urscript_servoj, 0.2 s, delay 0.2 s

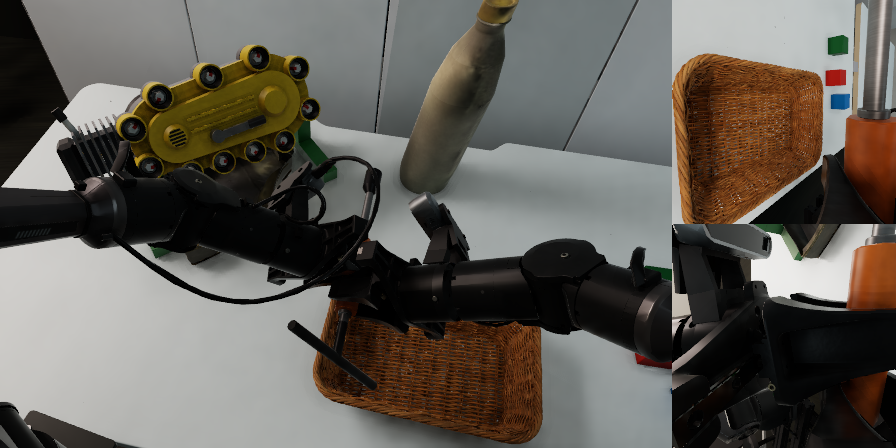R joints 35 88 -46 80 36 -24, 220 20 224, 9 84 -54, 0 -54 -84, 29. L joints -30 90 -46 -82 36 31, 262 11 215, 19 -78 -59, -3 -61 79, 23. Camera -54 -6 715, 60 9 -79, 18 -98 2
servoj([0.6036, 1.5288, -0.7990, 1.4040, 0.6244, -0.4237]) # right
rq_move(180) # right
servoj([-0.5234, 1.5668, -0.8035, -1.4365, 0.6223, 0.5414]) # left
rq_move(195) # left

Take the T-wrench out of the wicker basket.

servoj([0.5044, 1.4196, -0.7764, 1.2664, 0.7381, -0.3148]) # right
rq_move(112) # right
servoj([-0.5206, 1.5670, -0.8113, -1.4200, 0.6223, 0.5234]) # left
rq_move(255) # left
